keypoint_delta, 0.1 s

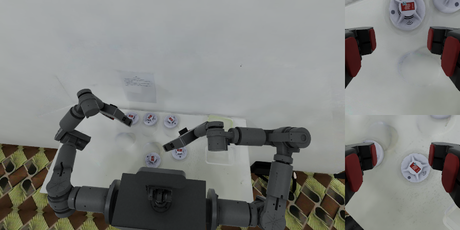R 30 1119 514, -32 91 26, 81 12 58, 106. L -313 1173 691, 15 95 27, 89 -1 -46, 106. Camera 1271, 1 85 53, 100 -1 0

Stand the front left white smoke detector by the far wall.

R439529482506503467460490518 L500500500500500500500500500
